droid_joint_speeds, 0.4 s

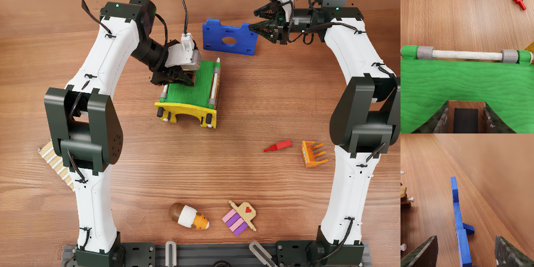R joints -1 142 122 -30 -62 -47, 581 -119 154, 34 88 -34, 94 -35 1, 48. L joints -10 135 119 -76 44 91, 429 57 131, -11 -66 -74, -99 17 0, 26. Camera 50 10 786, 33 3 -94, -1 -100 -4

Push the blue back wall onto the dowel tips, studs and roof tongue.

[0.04, 0.03, -0.05, 0.13, 0.02, 0.06, 0.48, 0.00, 0.00, 0.00, 0.00, 0.00, 0.00, 1.00]
